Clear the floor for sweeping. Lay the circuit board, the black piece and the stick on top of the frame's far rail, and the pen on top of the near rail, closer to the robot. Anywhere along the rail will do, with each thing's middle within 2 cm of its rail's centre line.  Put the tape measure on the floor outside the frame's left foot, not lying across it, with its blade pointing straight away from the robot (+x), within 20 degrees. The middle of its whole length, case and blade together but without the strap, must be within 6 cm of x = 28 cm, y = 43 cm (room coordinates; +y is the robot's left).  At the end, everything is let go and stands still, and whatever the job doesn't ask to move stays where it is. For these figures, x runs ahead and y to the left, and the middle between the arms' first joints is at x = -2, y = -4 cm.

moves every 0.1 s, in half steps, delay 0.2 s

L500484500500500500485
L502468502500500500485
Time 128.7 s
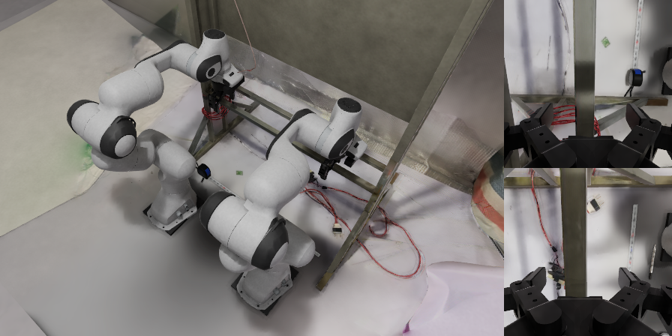C554 R572766434502600503438503422085e497687339 L475762511503600502438504422085e398689415

L498444498499500504488
L493426493497500508500
L475416473495502520500
L459412458494502531500
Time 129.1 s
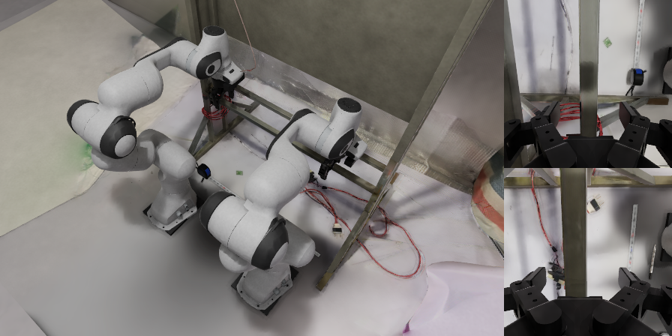C554 R572766434502600503438503422085e497687339 L475758511504600503438505422070e398689415

L441432444494504544500
L429450438495502550500
L442472454497500538500
L437498457499500540500
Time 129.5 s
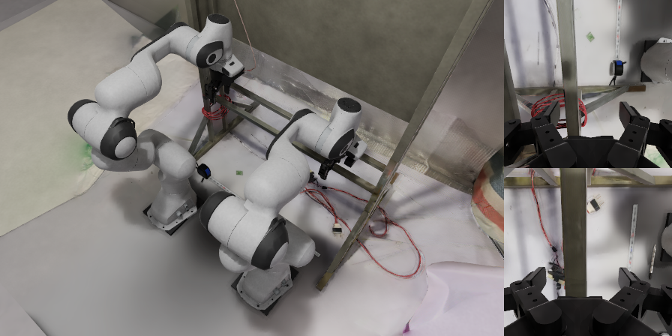C554 R572766434502600503438503422085e497687339 L470746505491600499436493424070e399689414

L427518458500502542500
L436522465501500536500
L439542470503502535500
L437558472505504535500
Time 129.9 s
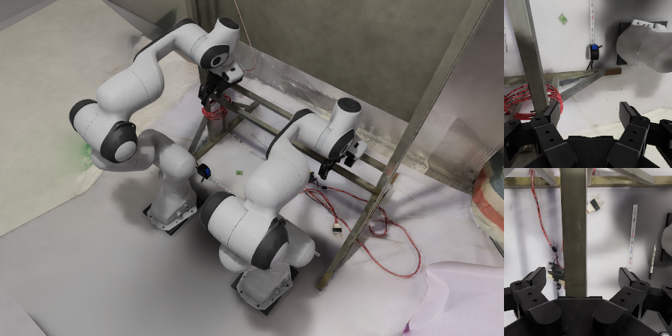C554 R572766434502600503438503422085e497687339 L462745499472596498436480426070e400689413

L435566473507504535500
L439578474509504536500
L447584477512506534500
L452590482514508532500
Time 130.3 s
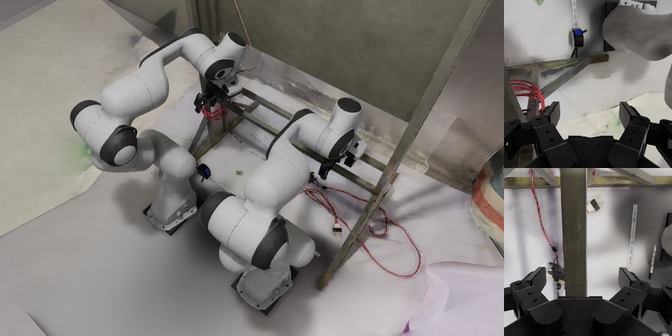C554 R572766434502600503438503422085e497687339 L456753496457590499438470427070e400690412

L463598489516510528500
L473602492519512525500
L478604495519512523500
L487604494521512521500
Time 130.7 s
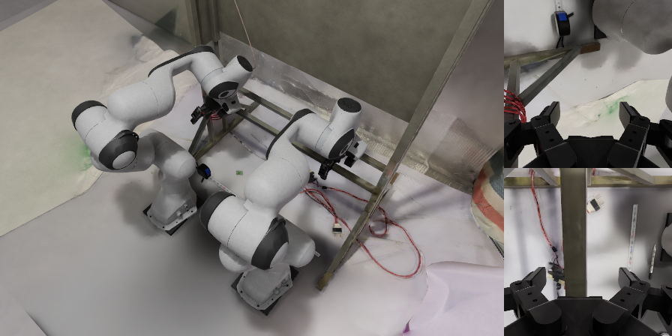C554 R572766434502600503438503422085e497687339 L450765493444582504441463428070e401690411

L493604493523512521500
L499602492524512519500
L504602488524512517500
L508600485526510516500
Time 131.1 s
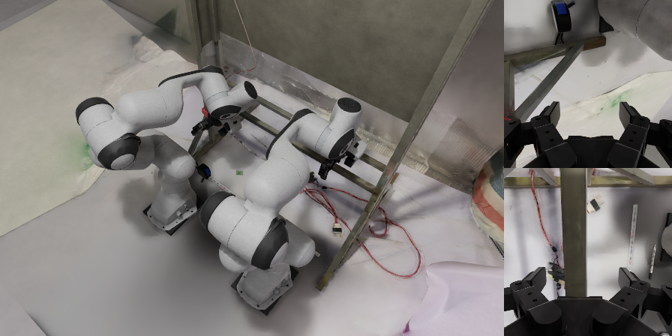C554 R572766434502600503438503422085e497687339 L449780491436576513441463429070e403689412

L510600483526510514500
L513598479527508512500
L513600478529508510500
L513600476529506508500
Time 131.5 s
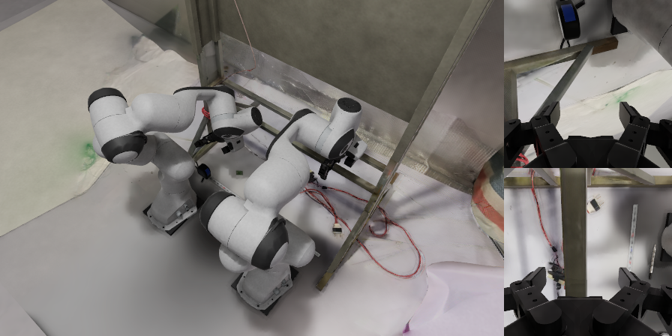C554 R572766434502600503438503422085e497687339 L450794488432569525440467427070e409685416

L512600473532504504500
L507596475530502500500
L503586478527500497500
L500572484523500497500
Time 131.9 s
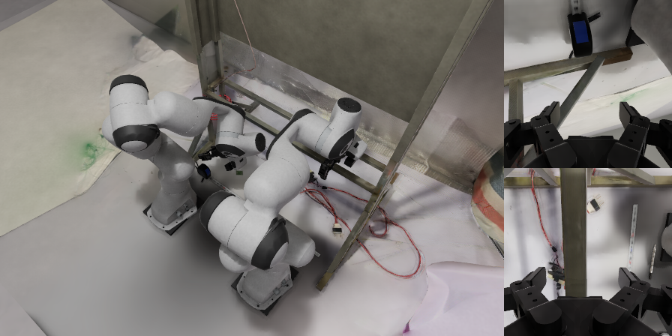C554 R572766434502600503438503422085e497687339 L453807484432563537438477425070e421681424

L496562487519498494500
L495552489517498492500
L495544491515498492500
L495536495513500492500
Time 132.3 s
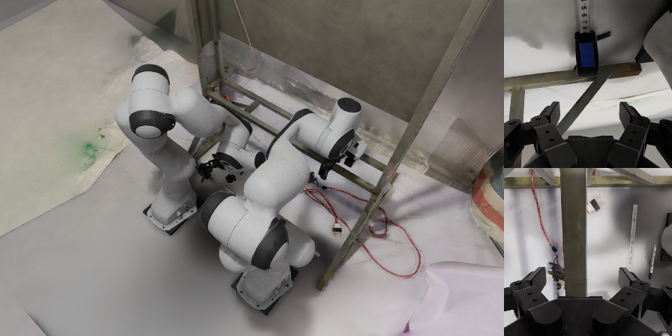C554 R572766434502600503438503422085e497687339 L453817481433559544437487423070e432679433

L494532497513500494500
L492528497511500493500e533502541
L492528497511500493500
L493528495511500493500
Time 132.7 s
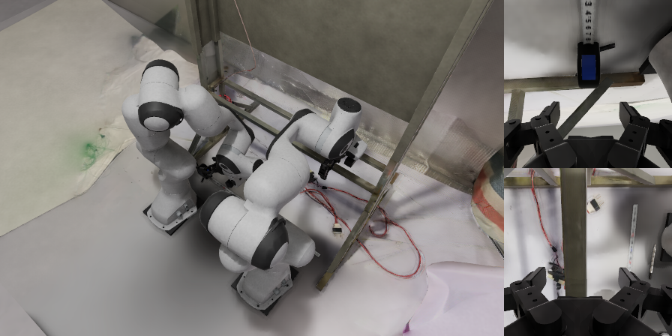C554 R572766434502600503438503422085e497687339 L453821480434558548437493422070e438679439

L493524495509500495500
L495518495504502497500
L496514497
L500508500
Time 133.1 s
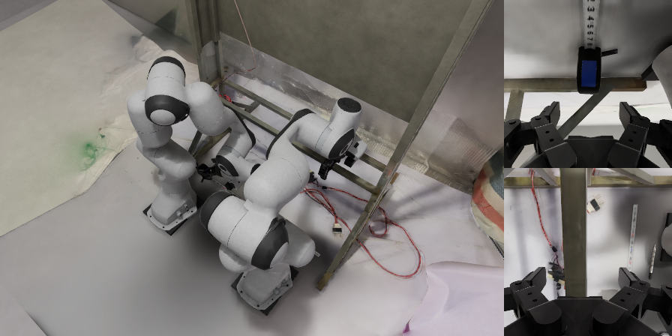C554 R572766434502600503438503422085e497687339 L452824480435557550438498422070e441679443

L502506502
L502506502
L502506502
L500504500
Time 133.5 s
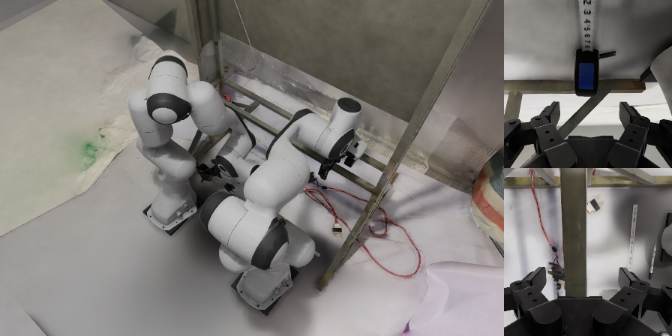C554 R572766434502600503438503422085e497687339 L452824480435557550438498422070e442679444

L498504500
L496502499
L496502499
L496500499
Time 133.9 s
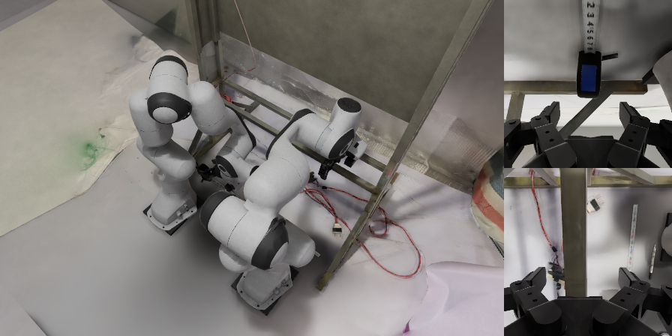C554 R572766434502600503438503422085e497687339 L452825480436557551437499422070e443679445

hold
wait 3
L495508505
L492518511
L484532516
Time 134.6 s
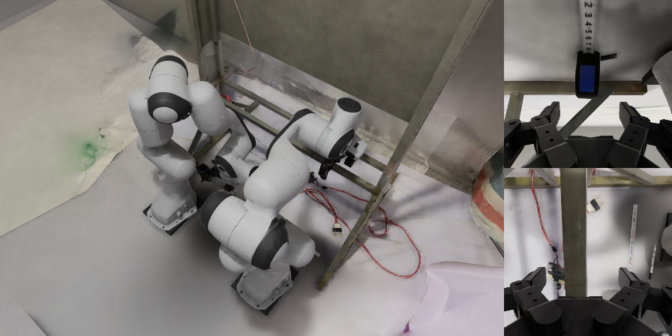C554 R572766434502600503438503422085e497687339 L452825480436557551437499423070e443680445

L478546517
L474552515496494501500
L472556510496492501500
L479548505496492501500
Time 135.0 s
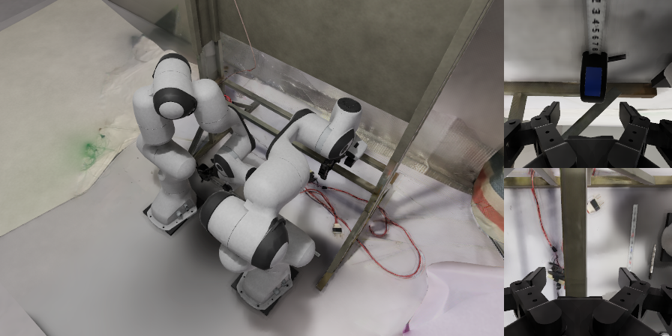C554 R572766434502600503438503422085e497687339 L450828483438557555435502424070e446680450

L487540504496494501500
L497530504496494499500
L501520504
L505512505
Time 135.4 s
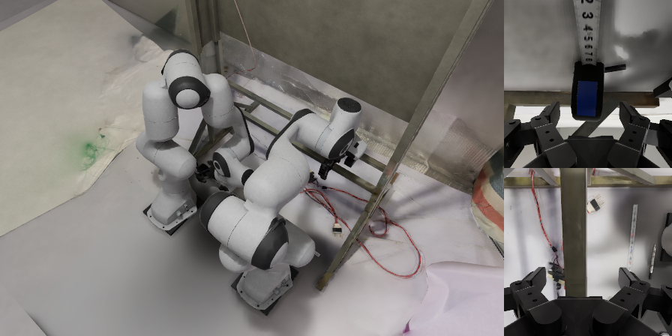C554 R572766434502600503438503422085e497687339 L446834484437557553436501424070e452684461

L505508505
L507506505
L505504505
L505504505498496500460
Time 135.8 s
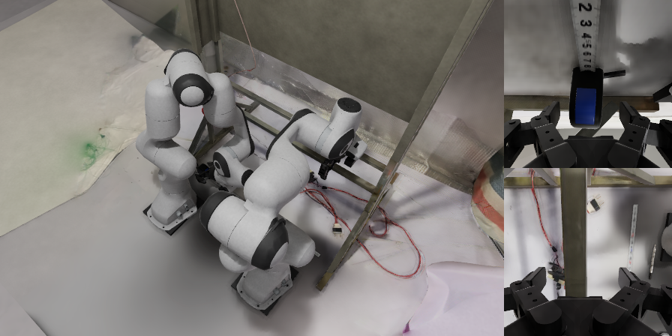C554 R572766434502600503438503422085e497687339 L445836484437557553436500423070e454685464

L503504504498498502460
L504502503498498502460
L502502500500500502460
L502498500500502502460
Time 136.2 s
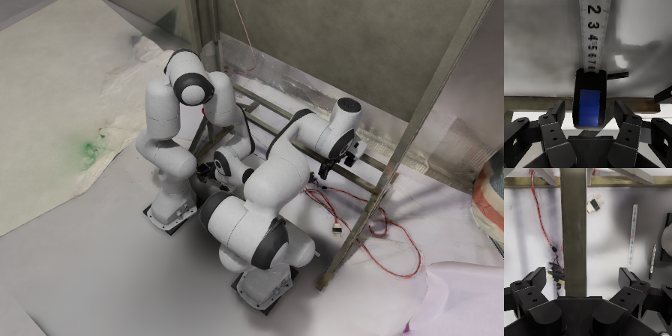C554 R572766434502600503438503422085e497687339 L446836485437558551437500422054e454685465

L500496500502502502460
L500496502502502502468
L500496502502502502469
L500496502502502502469
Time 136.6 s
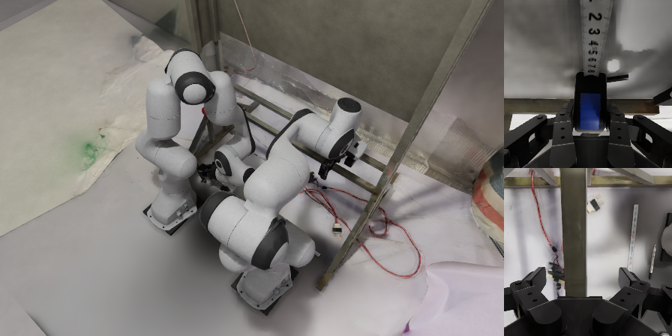C554 R572766434502600503438503422085e497687339 L446837484436558550438500422031e454686467

L500496502
L500496502
L500496502
L500496502
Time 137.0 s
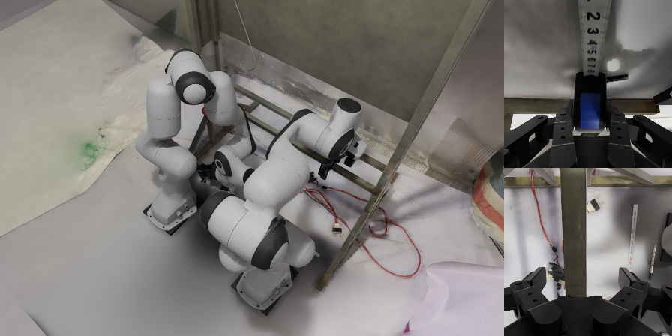C554 R572766434502600503438503422085e497687339 L446837484436558551437499422031e455686467

L500488502
L501480504
L503464506
L505450509
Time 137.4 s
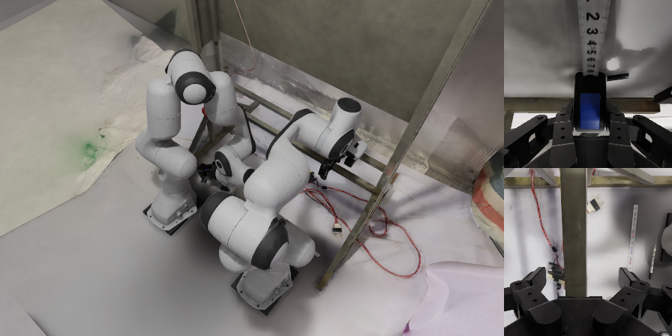C554 R572766434502600503438503422085e497687339 L446836485436557552437500422031e454685466

L504436513
L502430518
L498444518
L494462513
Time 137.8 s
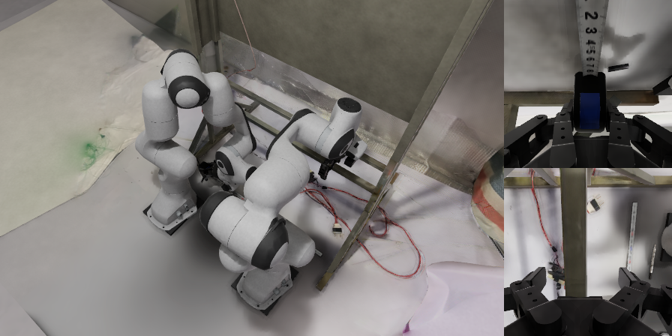C554 R572766434502600503438503422085e497687339 L448832485435557551437498422031e451683460

L493478507
L492492499
L495498493497498496490
L495500491497498496490
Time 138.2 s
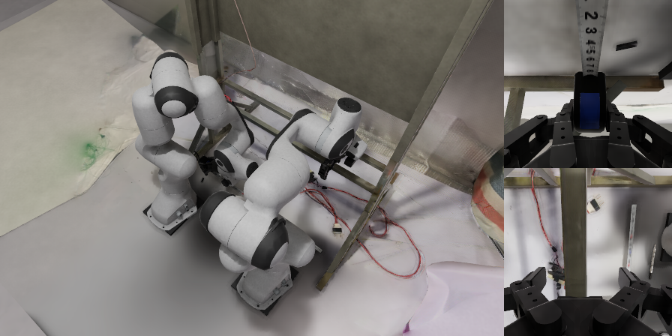C554 R572766434502600503438503422085e497687339 L448826488435555553436500423031e444680450

L499500494497498496490
hold
hold
hold
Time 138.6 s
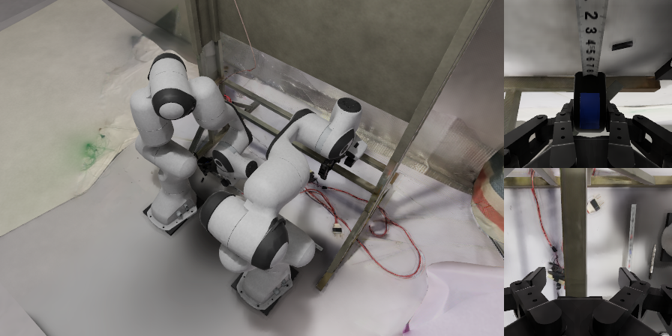C554 R572766434502600503438503422085e497687339 L447826487435557551438499422031e443679448

hold
hold
hold
hold
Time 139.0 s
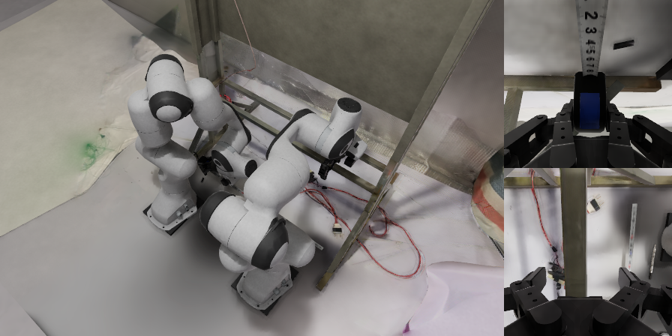C554 R572766434502600503438503422085e497687339 L448825487436557551437500422031e441679446

hold
L502482502502496502490
L503460504502492502490
L506424515505486507490
L509392525509482509490
L499360536511478510490
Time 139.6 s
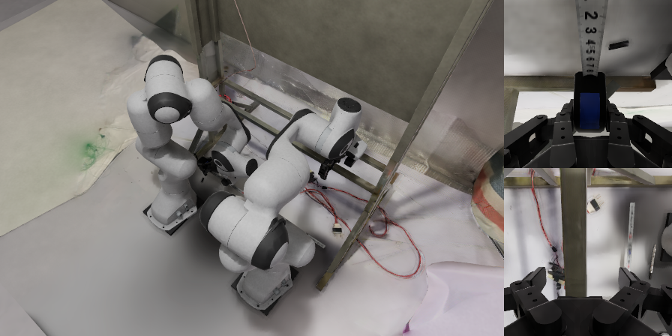C554 R572766434502600503438503422085e497687339 L447824486434558548440498420031e439679443

L487342539511476510490
L464336542507474507490
L444336541505472505490
L422344538501470504490
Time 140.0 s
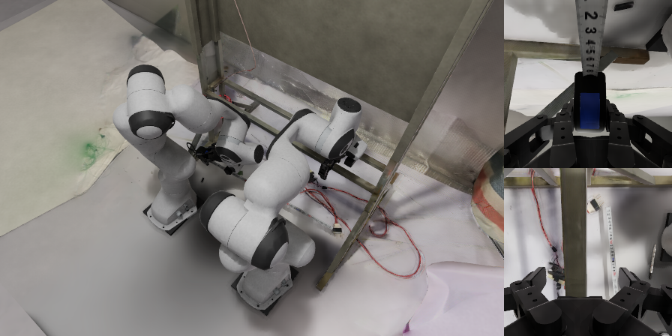C554 R572766434502600503438503422085e497687339 L447807489426553542449498414031e427680430

L408352536499470504490
L395366534497470504490
L382374539497470504490
L367382543497470506490e449554427
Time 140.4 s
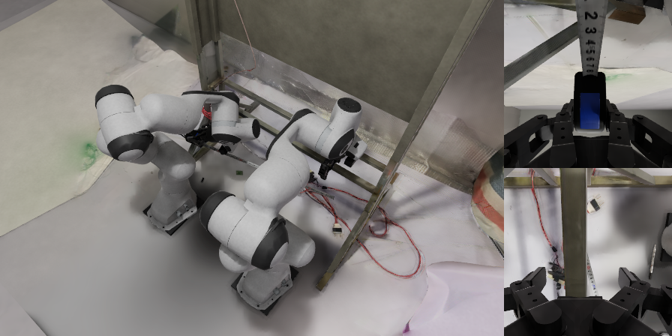C554 R572766434502600503438503422085e497687339 L438787494420551531462497408031e412685415

L355388541497470508490e466550433
L363408532499474508490
L376422524499478508490
L385432519499480508490
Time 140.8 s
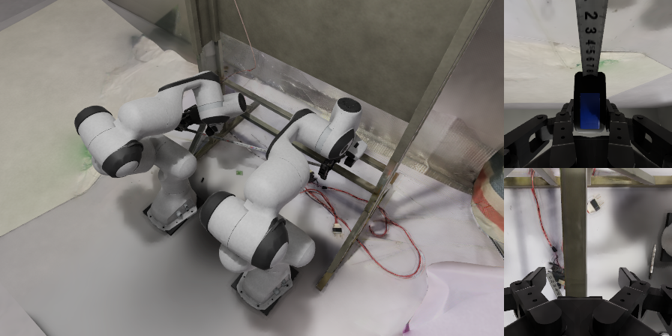C554 R572766434502600503438503422085e497687339 L421772500417552518475494403031e403692405

L410446512501484508490
L408450508501484510490
L402452507499484510490
L390448506498484512490e501518476
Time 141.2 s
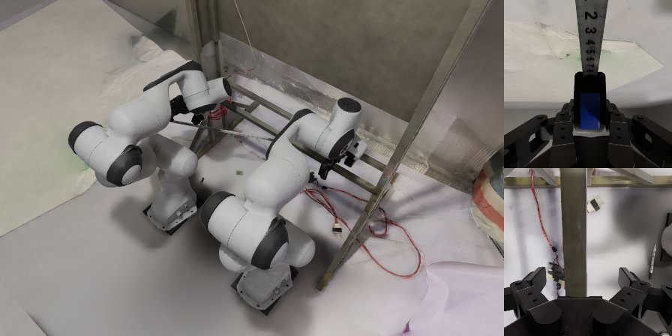C554 R572766434502600503438503422085e497687339 L408765503416553511483492402031e402697399

L407456504499486510490e498516482
L403458499499486510490
L400458497499486510490
L388454495498484512490
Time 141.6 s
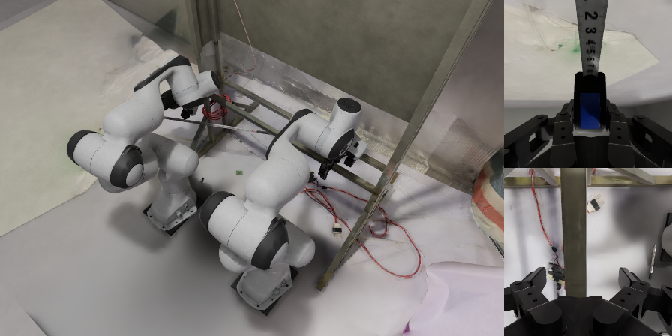C554 R572766434502600503438503422085e497687339 L397761504415552505488491401031e402699396

L404460493499486510490
L401462489499486510490
L397464488499488510490
L386464489499486510490e511518477
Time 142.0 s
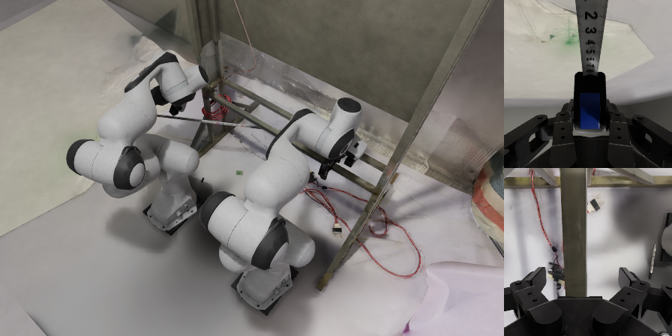C554 R572766434502600503438503422085e497687339 L385758504414551500493489401031e402702393

L405470489501488510490e508514483
L405472487501490508490
L401472487501490508490
L389470483501490508490
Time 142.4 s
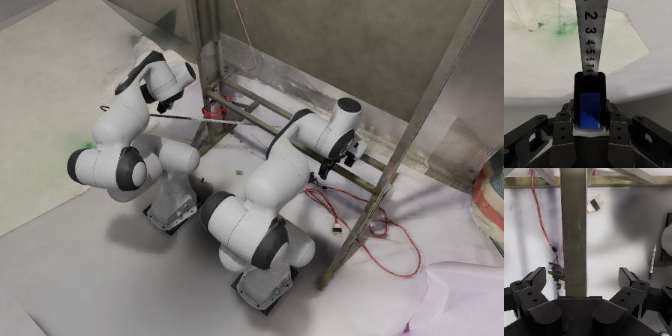C554 R572766434502600503438503422085e497687339 L373756503414550496498488401031e403704391

L405474485501490508490
L402474481501490508490
L398472478501490508490
L388472475499490508490
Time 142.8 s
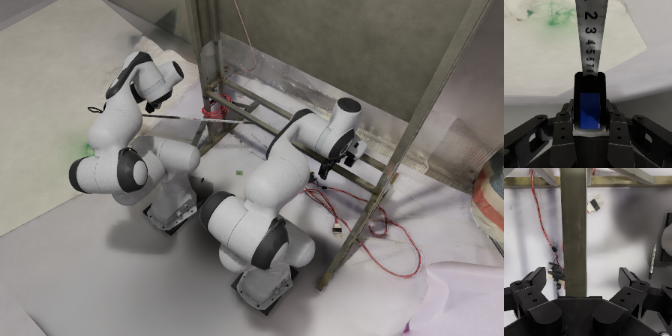C554 R572766434502600503438503422085e497687339 L362755501414550492501487401031e404706388

L404472477499492506490
L403474473499490506490
L397474470501490506490
L388474465501490508490
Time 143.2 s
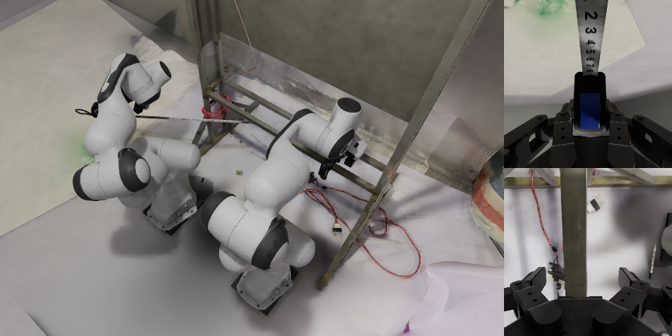C554 R572766434502600503438503422085e497687339 L351754498414550490504487401031e406708386

L403476469501492508490
L402476465499492508490
L398476462499492508490
L387478457499490506490
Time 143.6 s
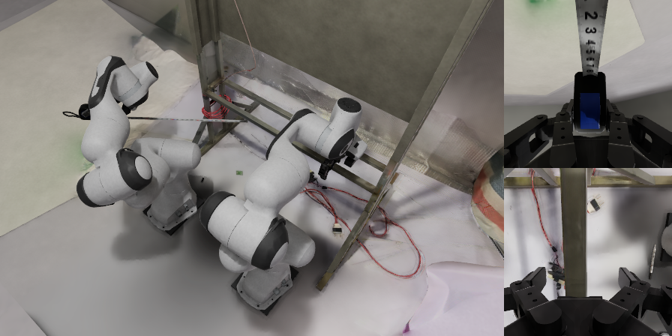C554 R572766434502600503438503422085e497687339 L340754495414550488507487401031e408709385

L402478461499490506490
L401480457499490508490
L397482454497490508490
L388484449497490510490
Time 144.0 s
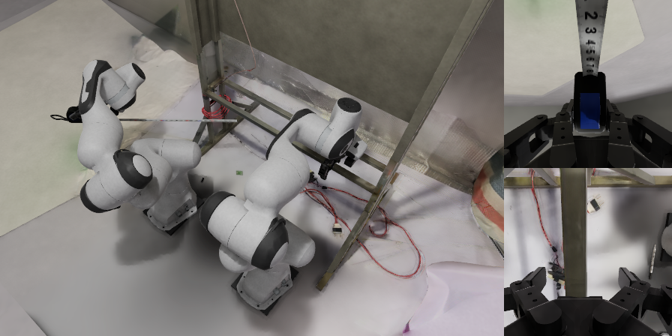C554 R572766434502600503438503422085e497687339 L329754492415551486508488401031e409710383

L401484453497490508490
L400486448497488508490
L396488446497488510490
L387490441495486509490
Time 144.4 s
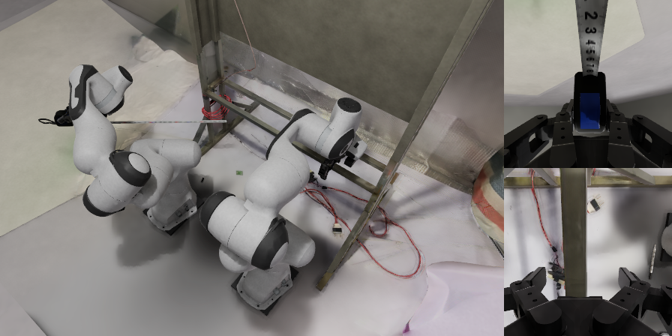C554 R572766434502600503438503422085e497687339 L318755487416551485510489401031e409711383

L402490447495488509490
L400492444495486509490
L397494442494484511490e500460534
L389498437496482512490e493458537
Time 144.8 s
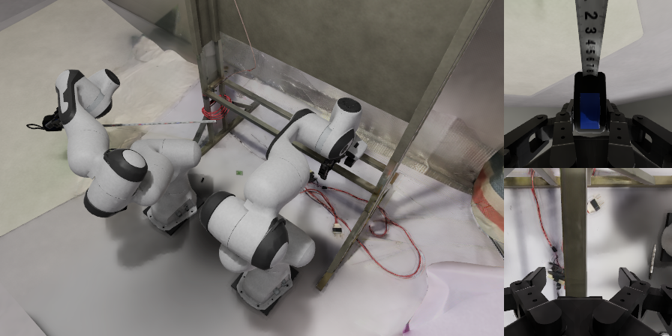C554 R572766434502600503438503422085e497687339 L308756482416552483514490401031e408710384

L405496443496484512490
L404504445498480512490
L404514447498476512490
L398524444500470512490
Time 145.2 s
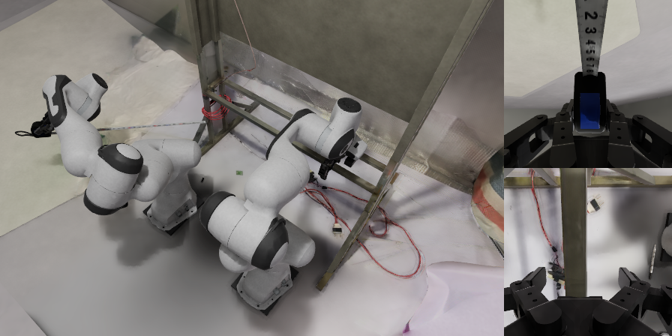C554 R572766434502600503438503422085e497687339 L297759476417552479518489402031e406708386

L413514456498474514490
L434526465498470514490
L453538472498464516490
L463550473498460516490
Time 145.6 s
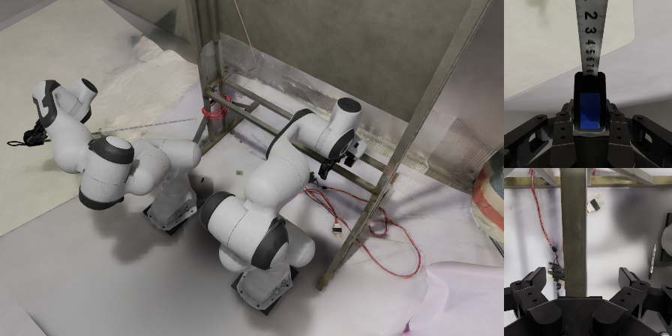C554 R572766434502600503438503422085e497687339 L289766472421554473527491404031e401706390

L487552478496460516490
L504546484496462516490
L520540486496462516490
L515520482496468516490e482458572
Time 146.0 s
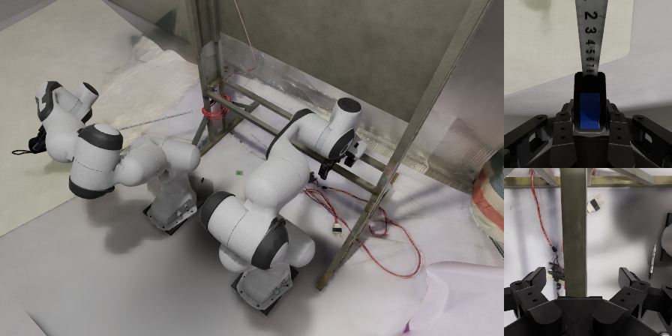C554 R572766434502600503438503422085e497687339 L289778473425555464539493408031e393702398

L523520481496472516490e489460567
L531520480494472513490
L541526481494472513490
L529516482494476513490
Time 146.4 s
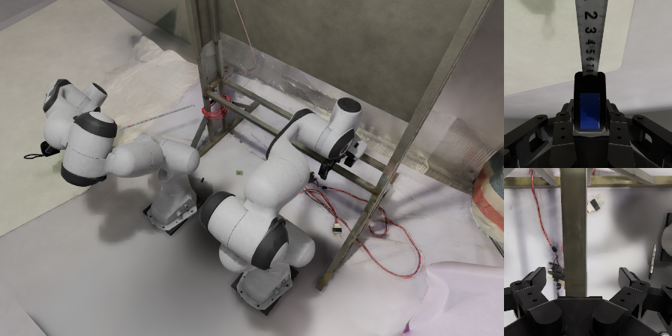C554 R572766434502600503438503422085e497687339 L296787476429556457548494412031e388699406

L532514484494476515490
L536514485496476516490
L544520486496474516490
L530510484496478516490
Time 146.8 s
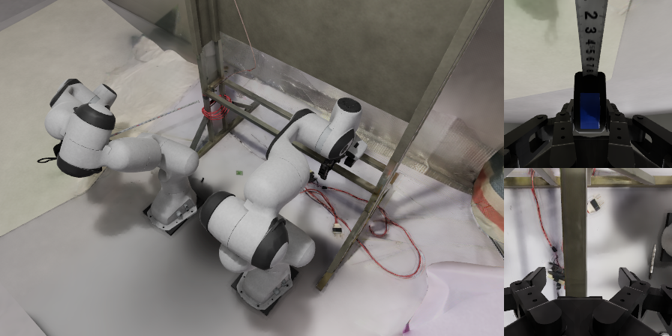C554 R572766434502600503438503422085e497687339 L305794478433557453554494416031e385697412

L532508484494480515490
L538508485496480516490
L546512486496478516490
L532504484496480518490
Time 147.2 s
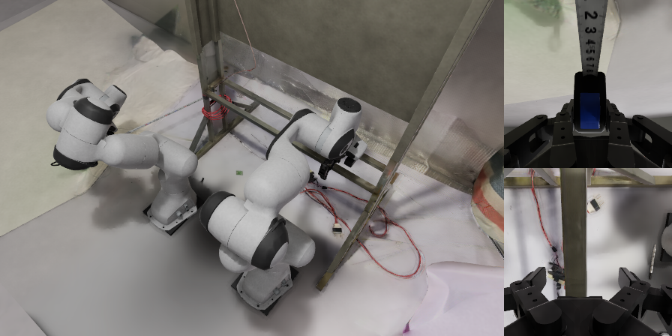C554 R572766434502600503438503422085e497687339 L315801480436558449558494419031e382696417

L534504486496480518490
L538504487496480518490
L546508488496480518490
L530500486496482518490
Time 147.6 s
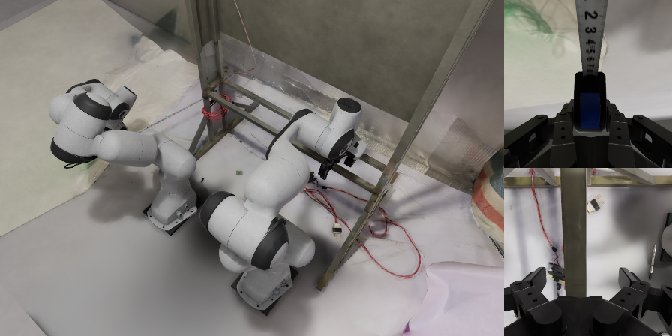C554 R572766434502600503438503422085e497687339 L326807482439559446562493422031e379696423

L532500486495484520490
L536500487495482520490e503482557
L546504488498482518490
L530498488497484520490
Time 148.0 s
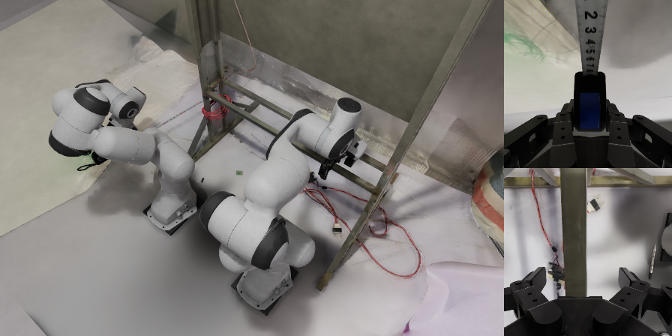C554 R572766434502600503438503422085e497687339 L337812484442560444566493425031e376696428

L532496490497486520490
L536498491497484520490
L546502490497482520490
L527496492497484520490
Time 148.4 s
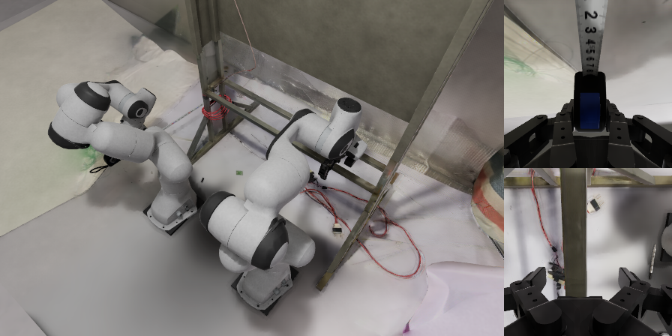C554 R572766434502600503438503422085e497687339 L348816485445560442568493427031e374696435

L529496492497486520490
L535496495499486520490
L545500494500484518490
L529496494499486520490
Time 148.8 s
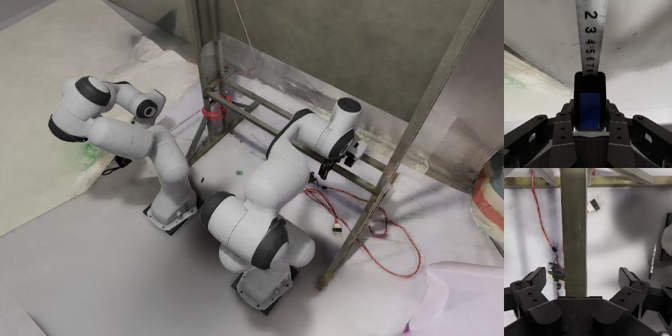C554 R572766434502600503438503422085e497687339 L360820485447561440571493430031e372696442

L533502498502486518490
L536508499502486518490
L542514500504486517490
L532512502504486517490
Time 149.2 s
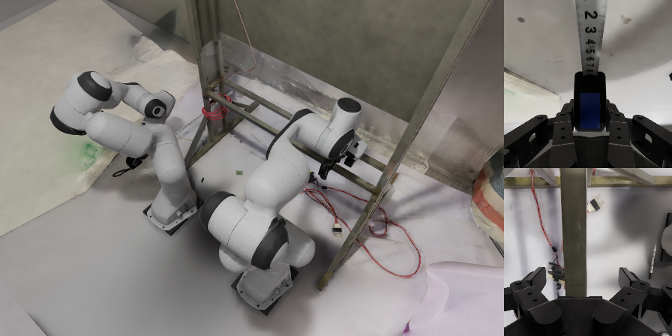C554 R572766434502600503438503422085e497687339 L370822485449560439573493432031e371697449

L512522504504488517490
L494528503504488515490
L483532504504488515490
L477532509506490513490
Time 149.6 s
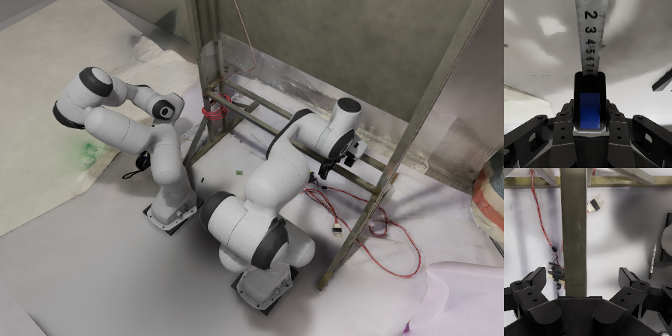C554 R572766434502600503438503422085e497687339 L379826485449559437575494434031e369700457

L470528514506492515490
L467524518508492515490
L465520520508494515490
L463518519508494515490
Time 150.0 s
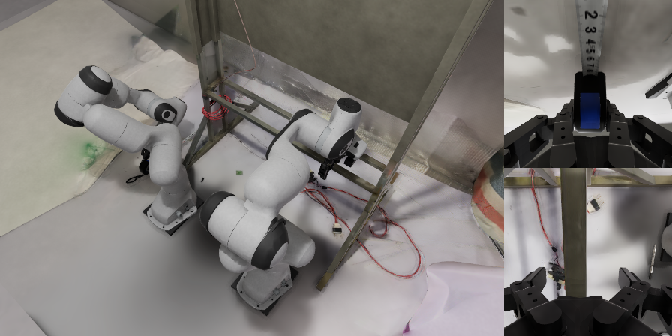C554 R572766434502600503438503422085e497687339 L382831483451558435576492435031e367703462

L463518519510494515490
L463518519510494515490
L461514519510494515490
L461508519508494517490
